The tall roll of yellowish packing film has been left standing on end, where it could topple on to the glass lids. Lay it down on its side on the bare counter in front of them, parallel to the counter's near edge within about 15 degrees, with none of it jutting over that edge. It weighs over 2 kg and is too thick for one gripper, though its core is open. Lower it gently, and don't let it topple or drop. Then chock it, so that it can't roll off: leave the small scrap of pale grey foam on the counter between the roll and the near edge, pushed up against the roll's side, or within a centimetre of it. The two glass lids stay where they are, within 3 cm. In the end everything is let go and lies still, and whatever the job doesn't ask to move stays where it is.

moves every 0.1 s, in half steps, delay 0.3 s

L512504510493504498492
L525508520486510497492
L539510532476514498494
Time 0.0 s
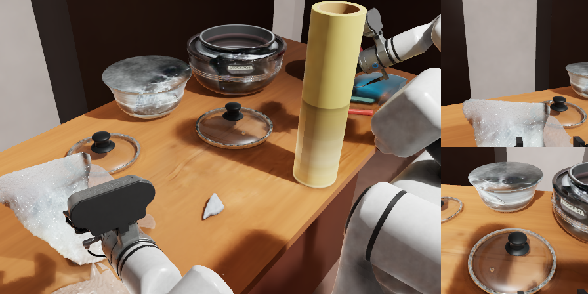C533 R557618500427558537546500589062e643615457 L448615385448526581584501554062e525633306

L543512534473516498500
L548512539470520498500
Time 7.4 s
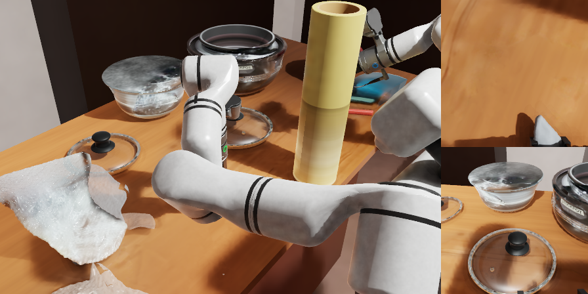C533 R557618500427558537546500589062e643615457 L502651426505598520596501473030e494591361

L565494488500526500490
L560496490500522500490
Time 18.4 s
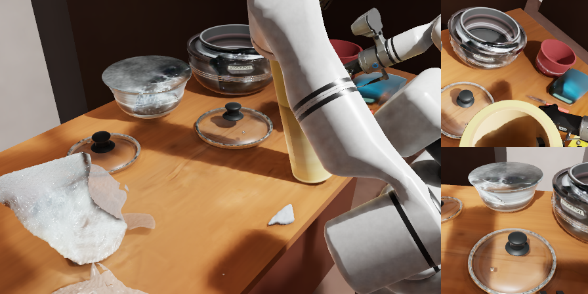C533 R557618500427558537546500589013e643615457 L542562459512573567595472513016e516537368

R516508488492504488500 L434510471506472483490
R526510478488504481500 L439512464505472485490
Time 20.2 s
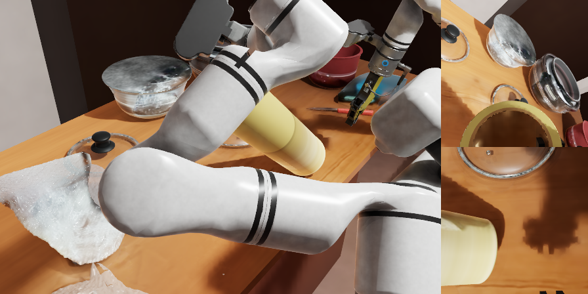C533 R580632472479597508563508577013e641580471 L509578420491553584547428551016e484564320

R486518433496498493500 L458536465517498483490
R482520429496496496500e460482507 L460536466517498483490
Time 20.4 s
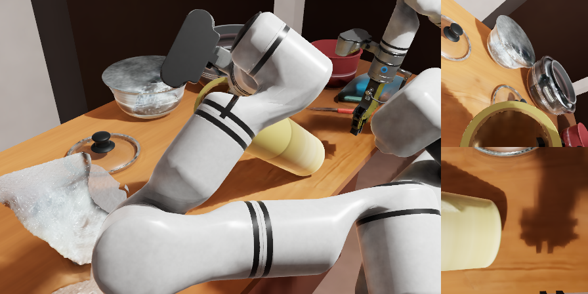C533 R581634466484599504566508575013e639577472 L505582416493549587543423547016e484575313

R486512456e480480502 L474518481513496488490
R483508461499498499500 L478518482513496488490
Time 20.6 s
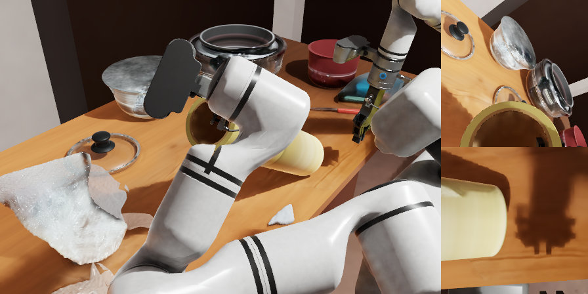C533 R581637459488599502567507574013e636576472 L501587412495545589540419543016e487587307

R474514447 L475524477517500489490
R465516431497496497500 L465536469520498484490
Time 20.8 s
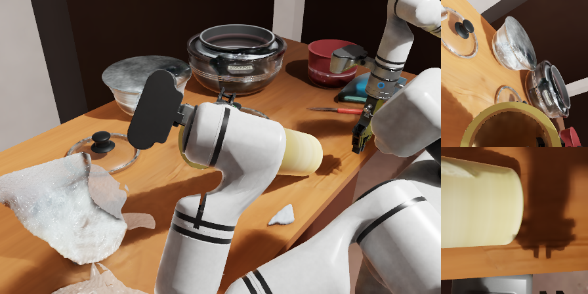C533 R579638453488599500566508575013e632575473 L498591409496543590535416541016e491597303

R477508458 L475520482515496486490
R471506461 L476520484515496486490
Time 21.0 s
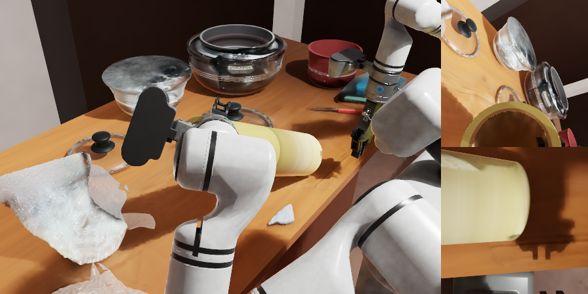C533 R577640448490599500568507573013e627574473 L496594407498539592534414537016e496606300

R464512451 L475526480519500488490
R455514438497496500500 L467540471520496481490
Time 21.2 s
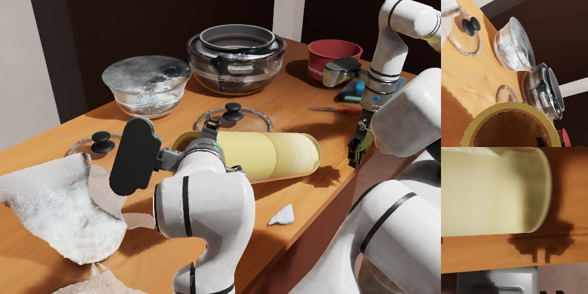C533 R574641443491600499566507575013e622574474 L494599404499536593529411535016e503613299

R470508460 L478520482515496486490
R467506462 L481520485515496486490
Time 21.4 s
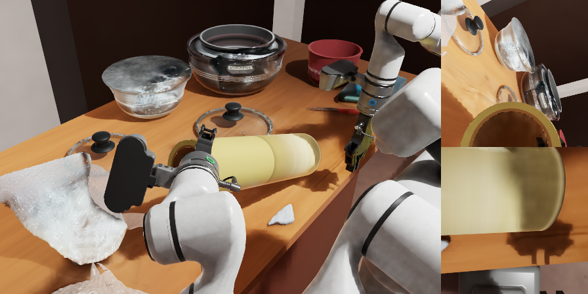C533 R572642439491600499568506573013e615575473 L492602402501531595528409530016e509619298

R456510456 L478528482519498488490
R445510445 L469544477519496482490
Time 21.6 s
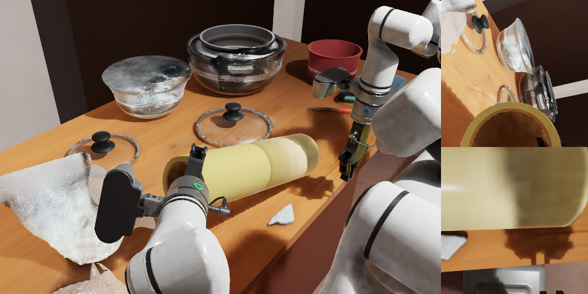C533 R568643434491600498566507574013e609575472 L490607400502528596522406527016e515624298

R466506464 L479522487514496489490
R467506465 L482522487514496489490
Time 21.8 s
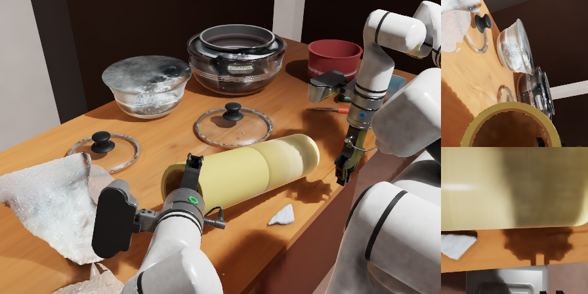C533 R564644431492600499567507574013e603575470 L488611398503524597520405523016e520627299

R456512459 L481534485519498488490
R443514446 L476548481519498482490
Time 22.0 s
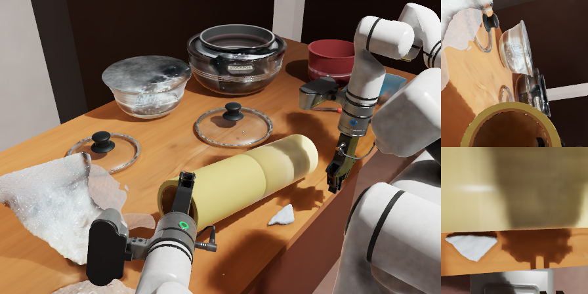C533 R560645426491600498566507575013e597576468 L486616396503520598515403520016e524630300

R466508464 L483522488514498489490
R471512470 L489514491513498490490
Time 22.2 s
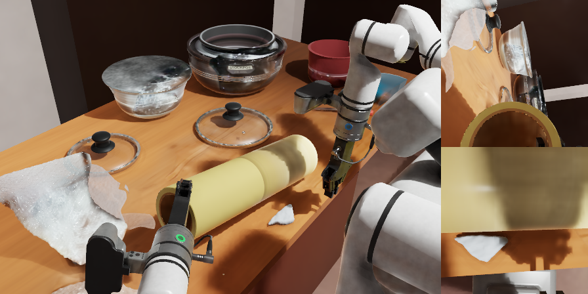C533 R556646423491600499567507574013e592576465 L485620395504516599513402515016e527632302

R468518472 L490514493513498493490
R465518469 L487518493513498490490
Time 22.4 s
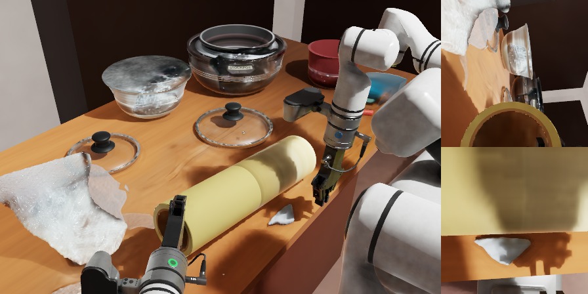C533 R552647418491600498566507575013e587577462 L483625393504512599508401512016e529633303

R474516475 L490510496511498495490
R478512480 L492502497510500496490
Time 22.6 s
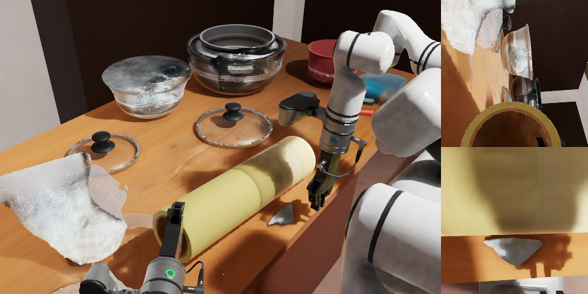C533 R549649416491600498567507574013e584577460 L483628392504509599506401509016e530634304

R483514485 L493498498510500496490
R489514491 L494496497509500497490
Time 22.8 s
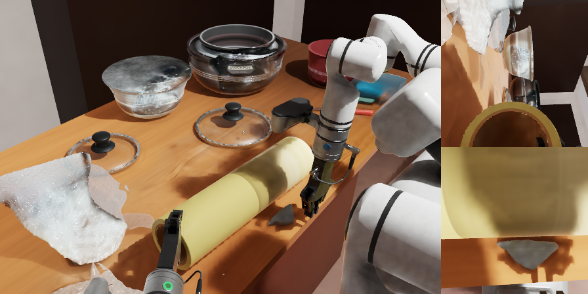C533 R546651414491600498567507574013e581578458 L482631391504507600503400507016e531634305

R492514494 L496492498510500499490
R492512494 L496494498507498499490
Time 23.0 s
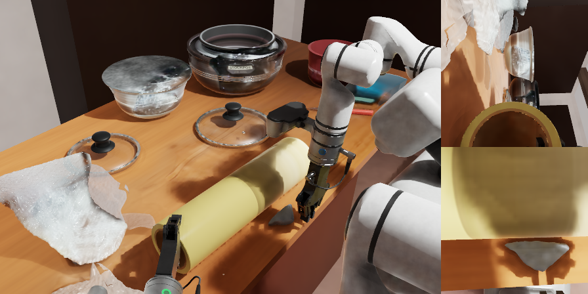C533 R544652412491600498567507574013e579579457 L481633391504506600502400506016e530634305

R492512494 L494498497506498497490e500498492
R492512494 L494502497506498497490e499496490
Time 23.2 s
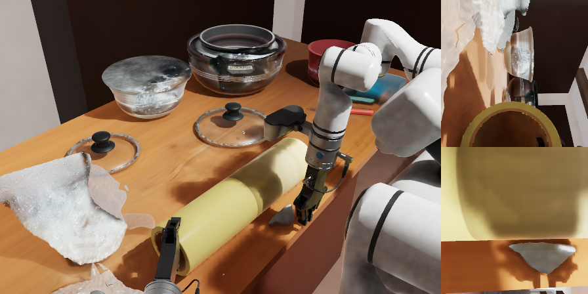C533 R543653412491600498566507574013e579580456 L481633391505503600501400503016e530634306

R493510496 L493504496
R497504497 L494502497
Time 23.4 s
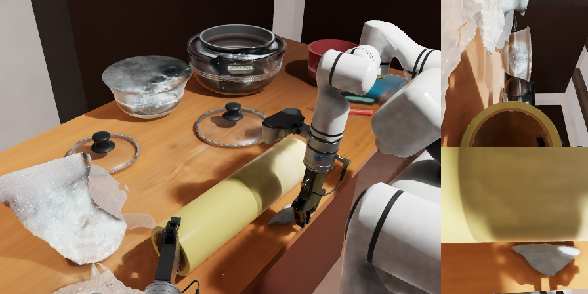C533 R543654412491600498566507574013e578580455 L481633391504501600501400501016e530634305

L493502498
L493502498
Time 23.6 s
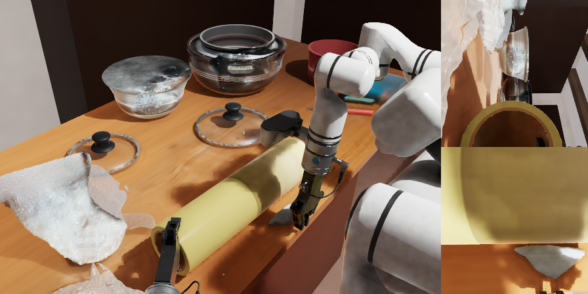C533 R542655411491600498566507574013e578581455 L481633391505500600500400500016e530634305

L493502498
L493502498
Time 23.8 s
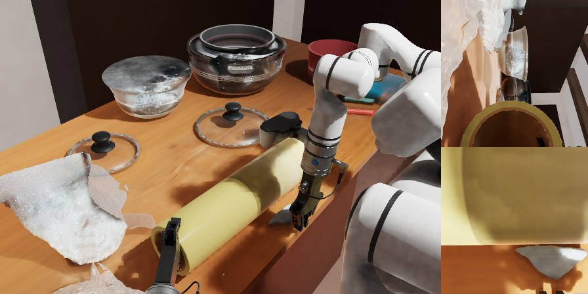C533 R542655411491600498566507574013e578581455 L481633391505500600500400500016e530634305

L494502497
L494502497
L494502497
R496502504 L494502497
R493502510 L494502497
R496502510 L494502497
R496502510 L496502498
R493502513 L496502498
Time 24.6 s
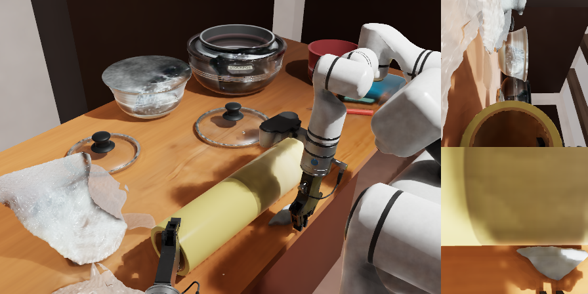C533 R541656411491600498566507575013e578581455 L481633391505500600500400500016e530634305

R493502515 L496502498
R491502514 L496502498
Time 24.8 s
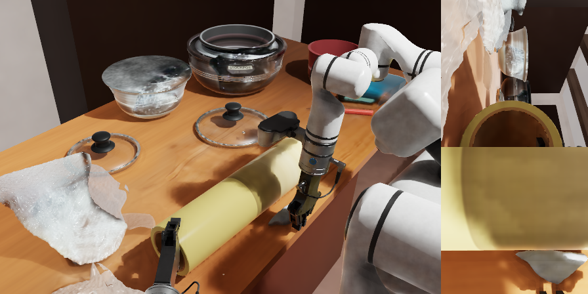C533 R541656412491600498566507575013e578581455 L481633391505500600500400500016e530634305

R490502512 L496502498
R491500511 L496502498
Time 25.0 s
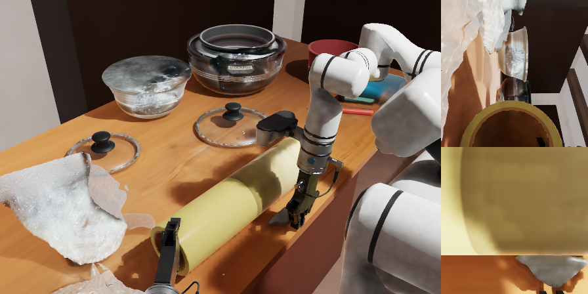C533 R540656413491600498566507575013e578581456 L481633391505500600500400500016e530634305

R491500511 L496502498
R490500512 L496502498
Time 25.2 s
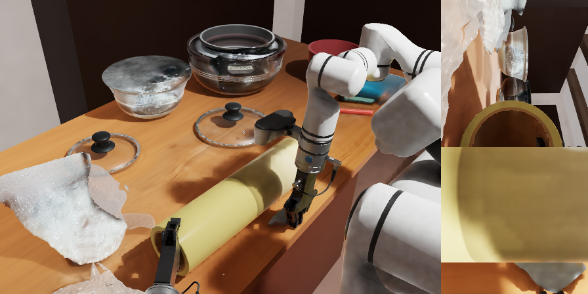C533 R539656414491600498566507575013e579581456 L481633391505500600500400500016e530634305

R493500510 L496502498
R494500508 L496502498
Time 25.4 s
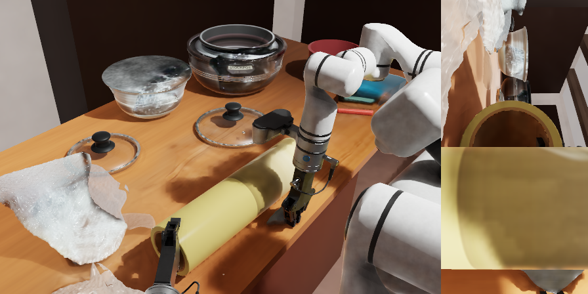C533 R538656415491600498566507575013e579581456 L481633391505500600500400500016e530634305

R494500508 L496502498
R493500510 L496502498
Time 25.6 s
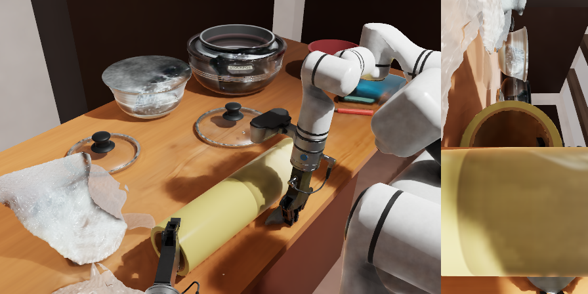C533 R537656416491600498566507575013e579581456 L481633391505500600500400500016e530634305

R493500507 L496502498
R494500506 L496502498
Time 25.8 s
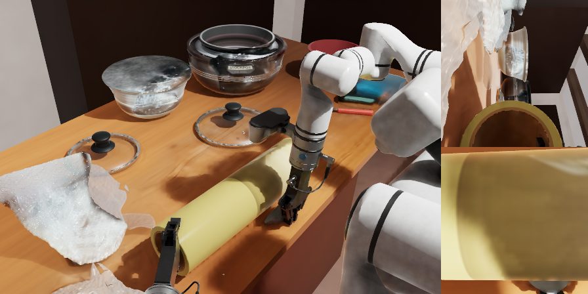C533 R537656416491600498566507575013e579581456 L481633391505500600500400500016e530634305

R494500506 L496502498
R494500506 L496502498
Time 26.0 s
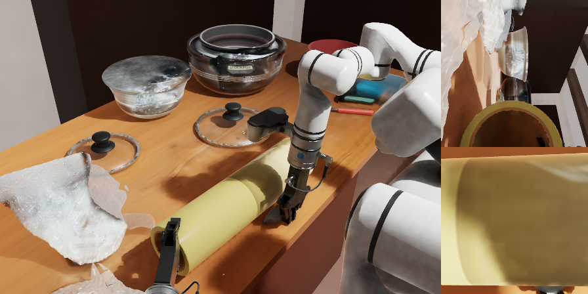C533 R536656417491600498566507575013e579581456 L481633391505500600500400500016e530634305

R494500506 L496502498
R496500504 L496502498
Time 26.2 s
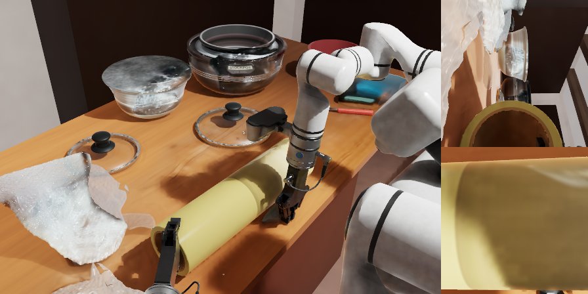C533 R536656418491600498566507575013e579581456 L481633391505500600500400500016e530634305

R496500504 L496502498
R497500506 L496502498
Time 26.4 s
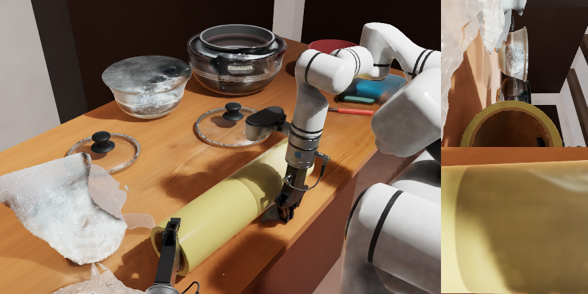C533 R535656418491600498566507575013e579581456 L481633391505500600500400500016e530634305

R497500506 L496502498
R497500503 L496502498
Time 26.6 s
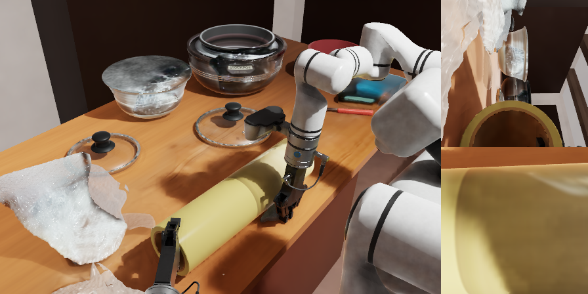C533 R535656418491600498566507575013e579581456 L481633391505500600500400500016e530634305

L496502498
L496502498
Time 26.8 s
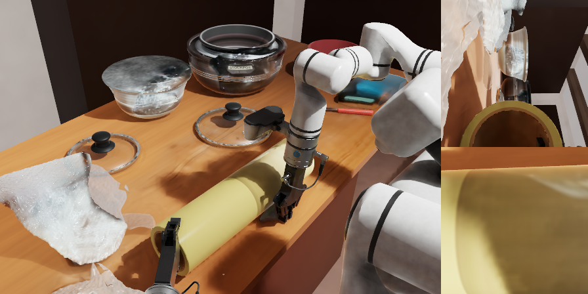C533 R535656418491600498566507575013e579581456 L481633391505500600500400500016e530634305

L496502498
L496502498
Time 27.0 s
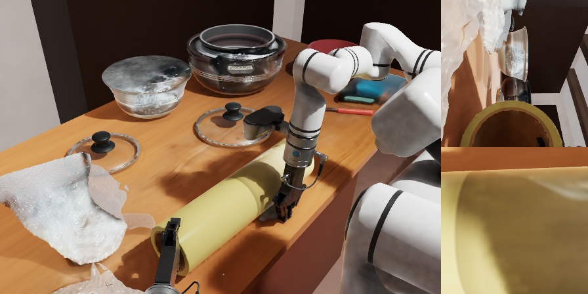C533 R535656419491600498566507575013e579581456 L481633391505500600500400500016e530634305

L496502498
L496502498
L496502498
L496502498500498500530
L496502498500498500530
L499502499500500500524
L506502500500502500507
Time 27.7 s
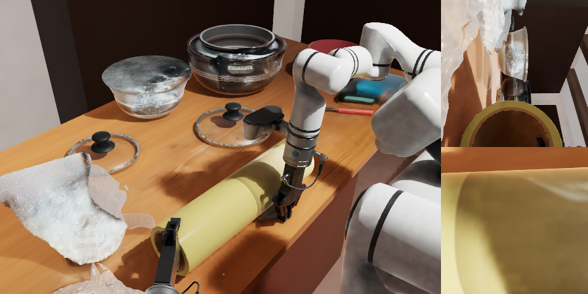C533 R534656419491600498566507574013e579581456 L481633391504500600500400500020e530634305

L504500502
L504500502
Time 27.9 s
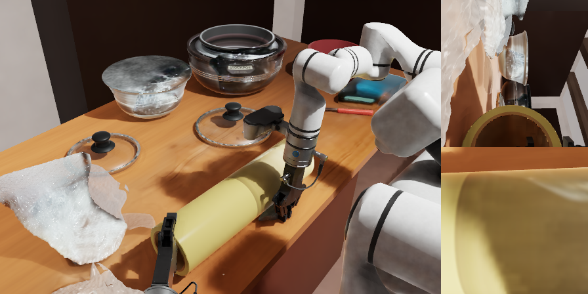C533 R534656419491600498566507574013e579581456 L480634390503500600499400500043e530634304

hold
hold
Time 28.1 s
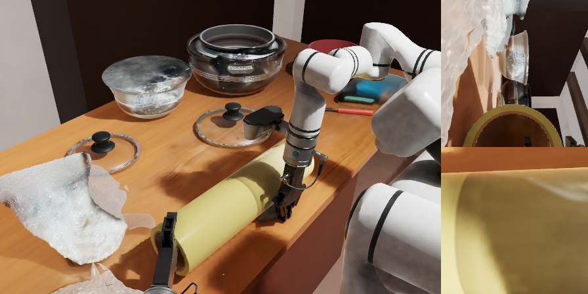C533 R534656419491600498566507574013e579581456 L480634390503500600499400500044e530634304

hold
R516488493 L491496479
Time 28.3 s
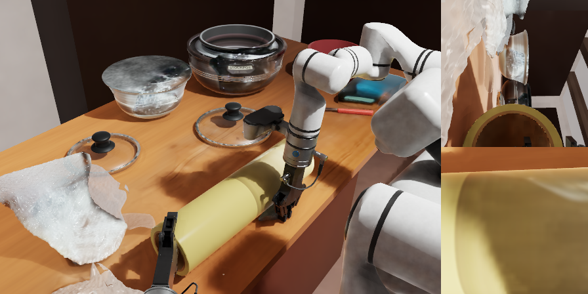C533 R534656419491600498566507574013e579581456 L480634390503500600500400500044e530634305

R529476487 L480494456
R537456490 L469482441
R537444498 L469474438
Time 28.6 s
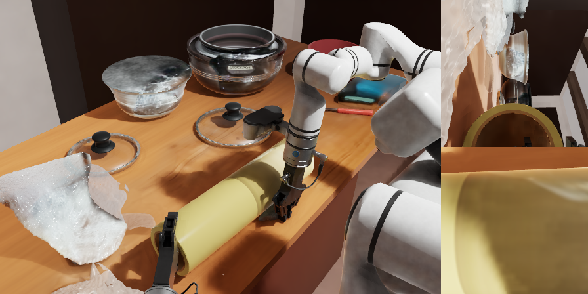C533 R535655418491600498567507574013e579581456 L480634389504500600500400500044e530633304

R530450502 L474474450
R531442509 L477456456
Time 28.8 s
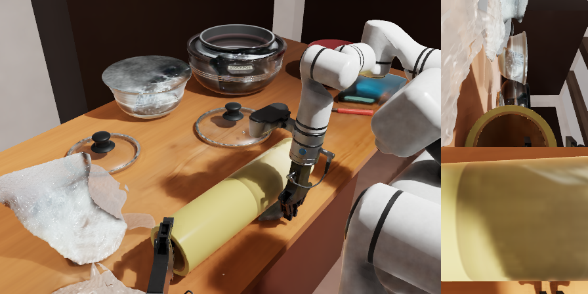C533 R539651417491600498567508574013e580578457 L478632384504500600500400500044e527631301

R538428514 L477436453
R535424519 L481424460
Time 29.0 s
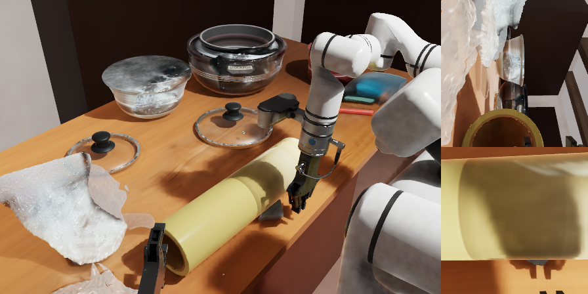C533 R542646417491600498566508574013e581575458 L475630378503500600500400500044e525629298

R532428522 L488424470
R519458515 L496454484
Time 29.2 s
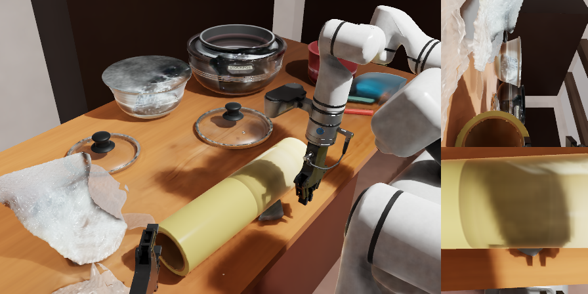C533 R546639417491600497566508574013e583571459 L473623374504499600499400499044e522626296

R507486507 L496486493
hold
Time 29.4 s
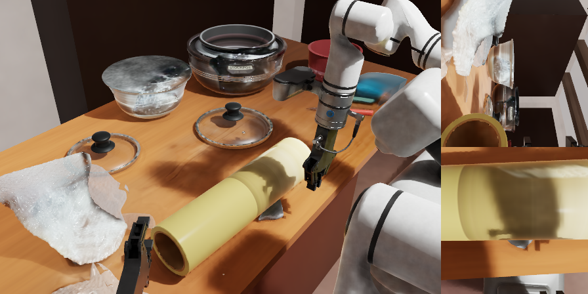C533 R549632419491600498566508575013e585567460 L472615371504499600499400499044e520624293

hold
hold
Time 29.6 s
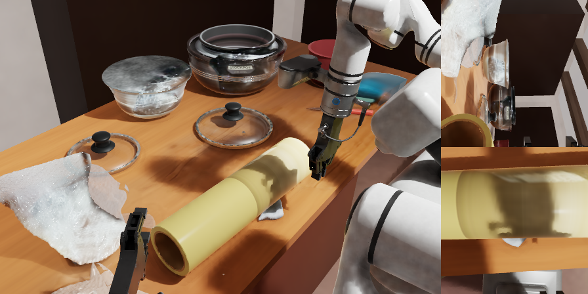C533 R549630420491600498566508574013e586566461 L472614370504499600500400499044e520623292

hold
hold
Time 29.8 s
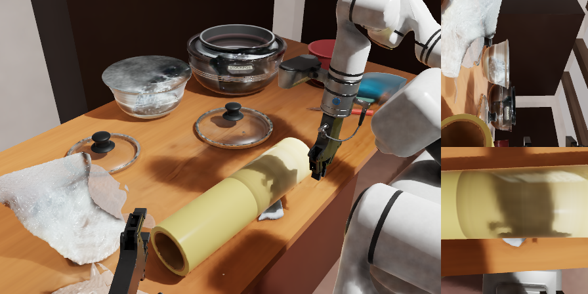C533 R549630420491600498566508574013e586566461 L471614370504499600500400499044e520623292

hold
hold
